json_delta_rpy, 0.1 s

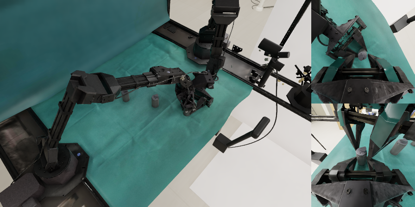R -185 -76 24, -12 93 -34, 99 12 0, 34. L -182 -75 65, -18 -25 -95, -80 61 0, 47. Camera -445 408 775, 42 -44 -80, -73 -69 0

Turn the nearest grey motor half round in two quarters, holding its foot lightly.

{"right": {"position": {"x": 0.4, "y": -0.3, "z": 0.0}, "rotation": {"roll": 0.1, "pitch": -0.1, "yaw": 0.2}, "grip": 0.44}, "left": {"position": {"x": -0.4, "y": 0.2, "z": -0.7}, "grip": 0.62}}
